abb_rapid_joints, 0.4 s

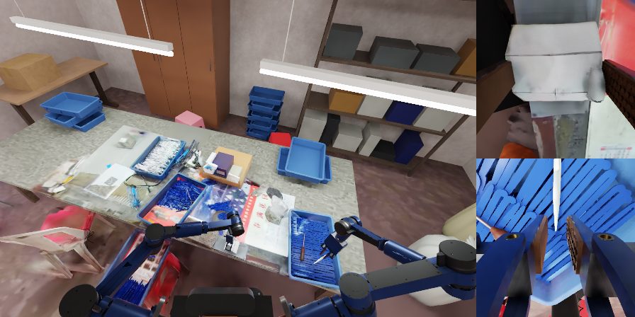R joints -23 -8 -117 -73 -60 -96, 317 -541 127, -7 12 -99, -87 -49 0, 17. L joints 1 105 -44 -95 73 -143, 402 -26 63, -1 1 -100, 94 -35 -1, 71. Camera -105 -18 1298, 71 -3 -71, -1 -100 3
T_ROB_R: MoveAbsJ [-23.4,-8.1,-117.3,-72.6,-59.6,-96.2], vmax, fine, tool0;
T_ROB_R: g_MoveTo 17.1;
T_ROB_L: MoveAbsJ [0.9,105.1,-44.2,-94.7,73.4,-142.8], vmax, fine, tool0;
T_ROB_L: g_MoveTo 71.4;

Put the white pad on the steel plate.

T_ROB_R: g_MoveTo 16.7;
T_ROB_L: MoveAbsJ [2.5,106.5,-41.3,-93.8,72.6,-141.4], vmax, fine, tool0;
T_ROB_L: g_MoveTo 60.7;
